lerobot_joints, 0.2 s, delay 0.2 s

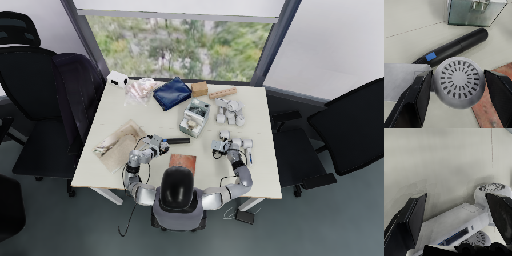R joints -45 -64 37 9 2 17 49, 358 -203 45, 49 27 -83, 87 -14 47, 66. L joints -32 36 13 -27 -102 88 47, 300 114 117, 67 -38 -64, -41 -90 12, 55. Camera -177 -44 1176, 49 1 -87, 6 -100 2
{"right_j1.pos": -44.6, "right_j2.pos": -64.5, "right_j3.pos": 37.4, "right_j4.pos": 8.7, "right_j5.pos": 1.5, "right_j6.pos": 16.6, "right_j7.pos": 49.5, "right_grip.pos": 82, "left_j1.pos": -31.8, "left_j2.pos": 36.5, "left_j3.pos": 12.9, "left_j4.pos": -26.8, "left_j5.pos": -101.7, "left_j6.pos": 88.2, "left_j7.pos": 47.1, "left_grip.pos": 68}

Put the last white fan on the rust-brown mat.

{"right_j1.pos": -0.7, "right_j2.pos": -70.9, "right_j3.pos": 8.2, "right_j4.pos": -20.3, "right_j5.pos": 37.9, "right_j6.pos": 12.2, "right_j7.pos": 26.2, "right_grip.pos": 82, "left_j1.pos": -31.7, "left_j2.pos": 25.9, "left_j3.pos": -16.6, "left_j4.pos": -38.0, "left_j5.pos": -104.7, "left_j6.pos": 64.4, "left_j7.pos": 73.8, "left_grip.pos": 18}
